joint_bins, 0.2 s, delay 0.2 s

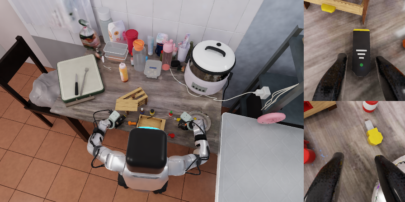R joints -35 -58 26 20 17 33 58, 326 -215 51, 36 47 -81, 79 -62 -1, 41. L joints -34 52 -51 37 -49 4 -32, 345 210 13, 57 -45 -69, -62 -79 0, 39. Camera -176 -20 1191, 51 1 -86, 6 -100 2

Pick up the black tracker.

118 136 132 140 124 133 125 136 128 128 129 130 127 128 127 0
